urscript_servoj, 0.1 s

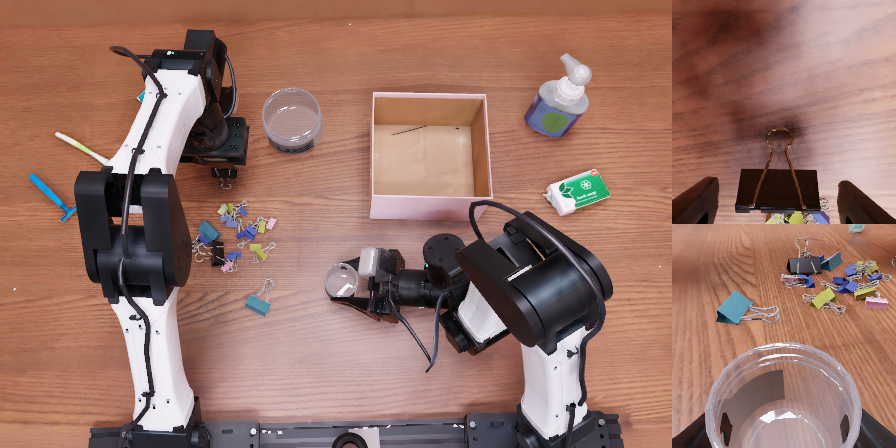R joints 29 121 20 74 -48 -20, 235 21 31, 17 94 -30, 98 -18 -1, 50. L joints -4 133 110 -69 0 -1, 440 216 54, -3 -1 -100, -6 -100 1, 56. Camera 25 32 908, 33 0 -94, -3 -100 -1
servoj([0.5088, 2.1116, 0.3549, 1.2942, -0.8413, -0.3432]) # right
rq_move(114) # right
servoj([-0.0724, 2.3225, 1.9279, -1.2062, 0.0009, -0.0200]) # left
rq_move(97) # left

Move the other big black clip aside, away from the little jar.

rq_move(130) # right
servoj([-0.0738, 2.2665, 1.9651, -1.2838, 0.0016, -0.1551]) # left
rq_move(83) # left
